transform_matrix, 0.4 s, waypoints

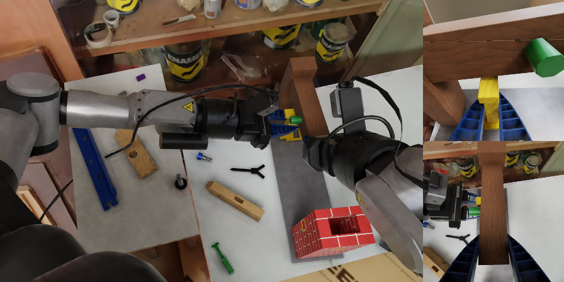R 491 16 169, 38 46 -80, 76 -65 -1, 40. L 541 93 61, 72 -62 -30, -65 -76 1, 18. Camera 152 -21 775, 29 28 -91, 69 -72 0
right matrix: 0.524 0.761 0.383 0.491 0.605 -0.649 0.462 0.016 0.600 -0.010 -0.800 0.169; gripper: 0.040
left matrix: 0.236 -0.652 0.721 0.541 -0.192 -0.758 -0.623 0.093 0.953 0.008 -0.304 0.061; gripper: 0.018

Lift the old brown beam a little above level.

right matrix: 0.522 0.763 0.380 0.490 0.607 -0.646 0.463 0.016 0.599 -0.010 -0.801 0.169; gripper: 0.000
left matrix: 0.229 -0.652 0.723 0.547 -0.190 -0.758 -0.624 0.089 0.955 0.006 -0.298 0.061; gripper: 0.000
